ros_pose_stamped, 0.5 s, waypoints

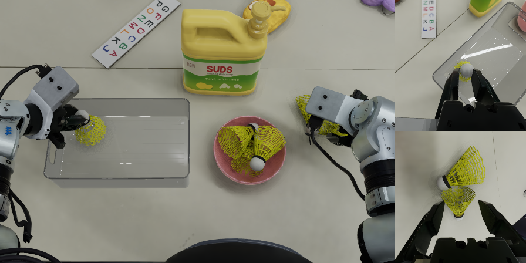R 410 -217 42, 39 5 -92, 87 -36 34, 63. L 360 264 88, 44 -42 -80, -67 -74 2, 20. Camera 77 31 742, 38 3 -92, 8 -100 0
right_pose: {position: {x: 0.4099, y: -0.2173, z: 0.0418}, orientation: {x: 0.806, y: 0.557, z: 0.177, w: 0.091}}
right_gripper: {position: 0.0630}
left_pose: {position: {x: 0.3596, y: 0.2639, z: 0.0884}, orientation: {x: 0.884, y: -0.340, z: 0.295, w: 0.124}}
left_gripper: {position: 0.0197}

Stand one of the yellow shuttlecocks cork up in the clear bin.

right_pose: {position: {x: 0.4119, y: -0.2172, z: 0.0278}, orientation: {x: 0.805, y: 0.561, z: 0.171, w: 0.090}}
right_gripper: {position: 0.0567}
left_pose: {position: {x: 0.3598, y: 0.2619, z: 0.0704}, orientation: {x: 0.883, y: -0.344, z: 0.294, w: 0.126}}
left_gripper: {position: 0.0374}
